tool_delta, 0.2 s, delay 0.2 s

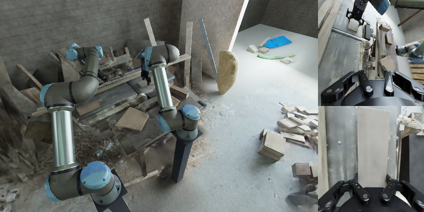R -137 966 1312, 0 100 0, 60 0 -80, 86. L -429 718 1014, 60 78 -16, 52 -53 -67, 56. Camera 972, 0 71 71, 100 0 0

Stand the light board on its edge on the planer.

R502501500499501500460 L500500500500500500501
